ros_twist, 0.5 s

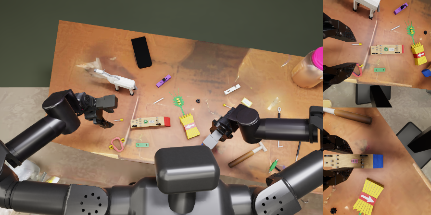R 294 -219 87, 0 0 -100, 71 71 0, 35. L 352 270 180, 2 -34 -94, -100 -3 -1, 54. Camera 13 58 1315, 32 -1 -95, -1 -100 1

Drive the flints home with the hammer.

right_twist: {linear: {x: -0.010, y: -0.035, z: -0.003}, angular: {x: 0.00, y: 0.01, z: -0.05}}
right_gripper: {position: 0.036}
left_twist: {linear: {x: 0.000, y: 0.000, z: 0.000}, angular: {x: 0.00, y: 0.00, z: 0.00}}
left_gripper: {position: 0.055}
